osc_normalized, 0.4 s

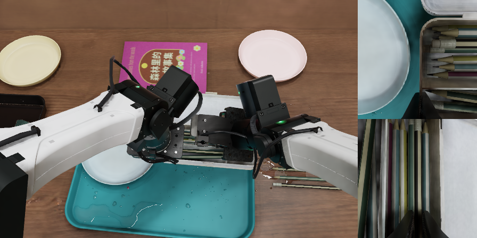R 349 -55 86, 40 47 -79, 91 -6 42, 10. L 312 61 91, 23 1 -97, -6 -100 -2, 2. Camera 1 -14 729, 52 5 -85, 4 -100 -4

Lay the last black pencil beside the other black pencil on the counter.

[0.008, 0.010, -0.013, 0.011, -0.016, -0.001, 0.80, 0.000, 0.000, 0.000, 0.000, 0.000, 0.000, 1.00]
